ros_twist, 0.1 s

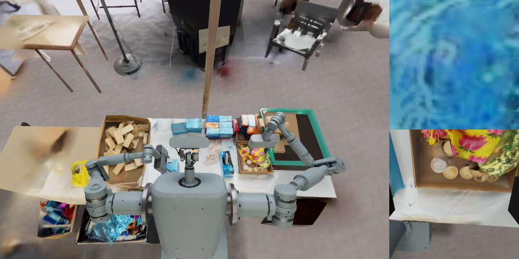R 377 -405 240, -3 0 -100, 4 -100 0, 88. L 317 165 123, 0 -26 -97, -100 0 0, 75. Camera -155 -38 1474, 49 2 -87, 1 -100 -2

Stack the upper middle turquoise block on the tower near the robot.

right_twist: {linear: {x: 0.000, y: 0.000, z: 0.000}, angular: {x: 0.00, y: 0.00, z: 0.00}}
right_gripper: {position: 0.087}
left_twist: {linear: {x: 0.003, y: 0.001, z: -0.008}, angular: {x: 0.00, y: 0.00, z: 0.00}}
left_gripper: {position: 0.068}
